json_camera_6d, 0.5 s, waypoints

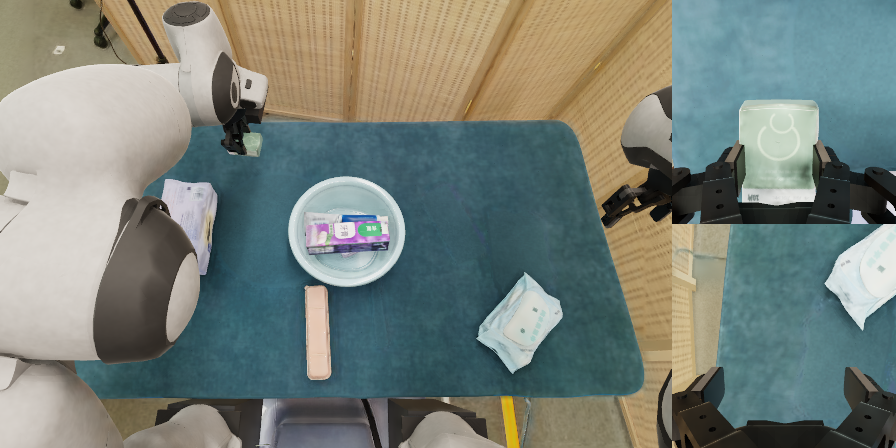R 539 -9 660, 7 54 84, -99 13 0, 82. L -215 -195 841, 2 36 93, -10 93 -35, 42. Camera 839, 0 -37 -93
{"right": {"position": [0.539, -0.009, 0.660], "rotation": [0.110, 0.830, -0.547, -0.991, 0.131, -0.002], "gripper": 0.082}, "left": {"position": [-0.215, -0.195, 0.841], "rotation": [0.994, 0.091, -0.052, -0.103, 0.930, -0.352], "gripper": 0.042}}

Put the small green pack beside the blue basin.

{"right": {"position": [0.544, -0.014, 0.659], "rotation": [0.137, 0.822, -0.553, -0.990, 0.130, -0.052], "gripper": 0.083}, "left": {"position": [-0.214, -0.182, 0.817], "rotation": [0.995, 0.089, -0.036, -0.096, 0.925, -0.368], "gripper": 0.010}}
